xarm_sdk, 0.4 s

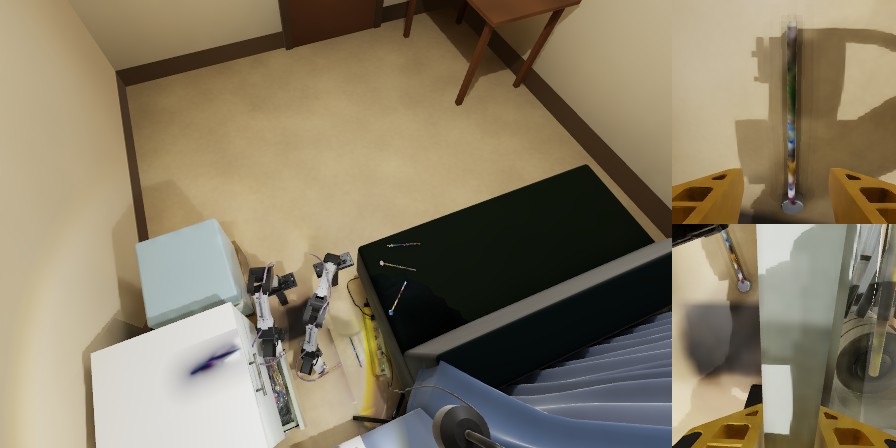R 257 -237 183, -1 3 -100, 1 -100 -3, 20. L 366 -103 -44, -1 1 -100, 30 -95 -1, 42. Camera 609 -64 1914, -43 17 -89, 36 93 0
right.set_servo_cartesian([257.3, -237.4, 182.6, -178.6, 0.5, 0.6])
right.set_gripper_position(176)
left.set_servo_cartesian([366.4, -103.4, -44.3, -179.5, 0.6, 17.6])
left.set_gripper_position(380)

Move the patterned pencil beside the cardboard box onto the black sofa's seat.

right.set_servo_cartesian([258.3, -250.1, 182.4, -179.9, 0.7, 0.3])
right.set_gripper_position(0)
left.set_servo_cartesian([359.3, -106.0, -56.2, -179.6, 0.4, 17.7])
left.set_gripper_position(382)
